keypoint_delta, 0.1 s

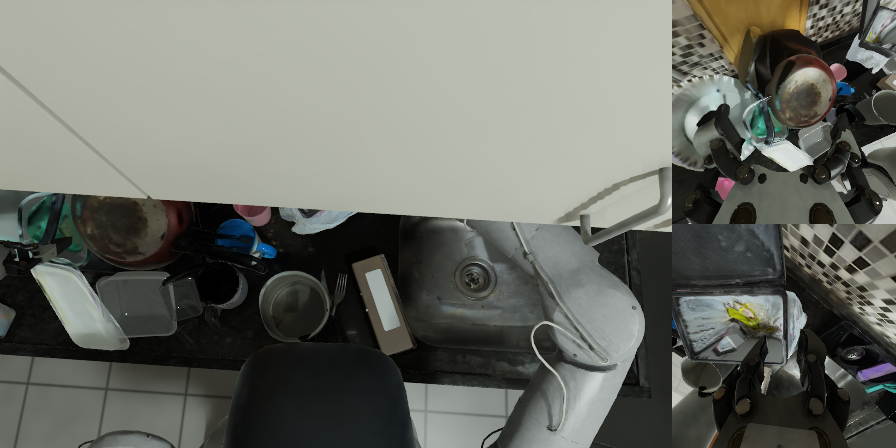R 56 903 376, -31 90 30, 82 10 56, 41. L -458 769 206, 35 57 75, 90 1 -43, 121. Camera 1112, 0 97 25, 100 0 0

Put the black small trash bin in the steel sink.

R490528509505501503497500498
